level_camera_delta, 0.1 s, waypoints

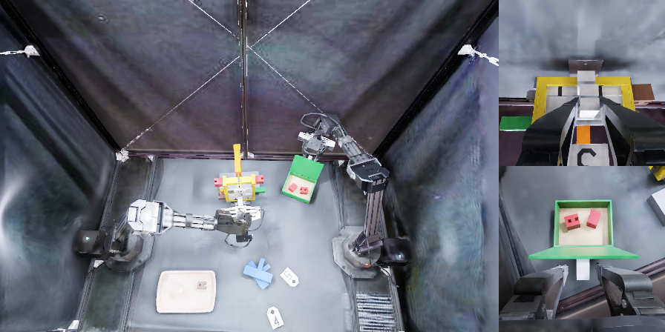R 265 1116 605, -17 89 -43, -92 2 39, 37. L -37 1160 416, -3 78 63, -100 0 -6, 18. Camera 1236, 0 89 45, 100 0 0

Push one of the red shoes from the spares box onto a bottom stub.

R497496500500499502501 L500500500500499500491
